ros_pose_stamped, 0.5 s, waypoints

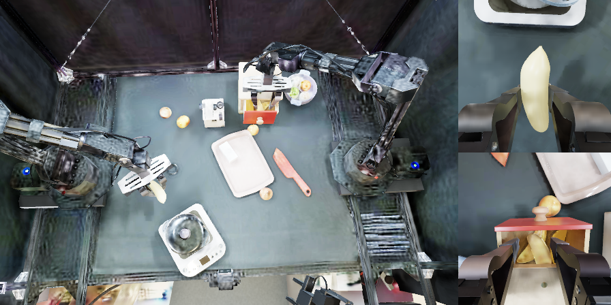R 208 -150 104, -19 2 -98, 7 100 0, 38. L -66 196 90, -17 -12 -98, -54 84 -1, 22. Camera -284 -14 951, 36 -1 -93, -5 -100 0
right_pose: {position: {x: 0.2083, y: -0.1504, z: 0.1044}, orientation: {x: -0.034, y: -0.995, z: -0.005, w: 0.097}}
right_gripper: {position: 0.0379}
left_pose: {position: {x: -0.0661, y: 0.1958, z: 0.0896}, orientation: {x: 0.280, y: -0.954, z: 0.033, w: 0.101}}
left_gripper: {position: 0.0215}

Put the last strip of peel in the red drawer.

right_pose: {position: {x: 0.1905, y: -0.1476, z: 0.1368}, orientation: {x: -0.049, y: -0.998, z: 0.027, w: -0.001}}
right_gripper: {position: 0.0382}
left_pose: {position: {x: -0.0660, y: 0.1958, z: 0.0896}, orientation: {x: 0.281, y: -0.954, z: 0.033, w: 0.100}}
left_gripper: {position: 0.0113}
